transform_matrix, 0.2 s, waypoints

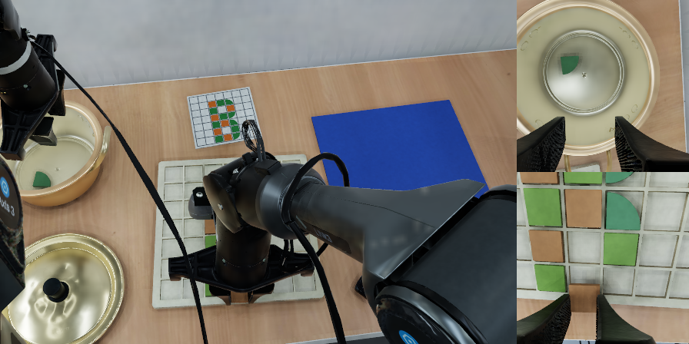R 172 -5 27, -10 7 -99, -6 -100 -6, 24. L 396 220 116, 12 2 -99, 98 -18 12, 42. Camera -31 -5 655, 51 -6 -86, -11 -99 0
right matrix: 0.993 -0.061 -0.104 0.172 -0.054 -0.996 0.069 -0.005 -0.108 -0.063 -0.992 0.027; gripper: 0.024
left matrix: 0.177 0.977 0.122 0.396 0.983 -0.180 0.018 0.220 0.040 0.117 -0.992 0.116; gripper: 0.042

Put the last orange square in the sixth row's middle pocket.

right matrix: 0.994 -0.058 -0.097 0.183 -0.051 -0.996 0.071 -0.004 -0.101 -0.066 -0.993 0.025; gripper: 0.018
left matrix: 0.178 0.976 0.123 0.396 0.983 -0.181 0.019 0.220 0.041 0.117 -0.992 0.116
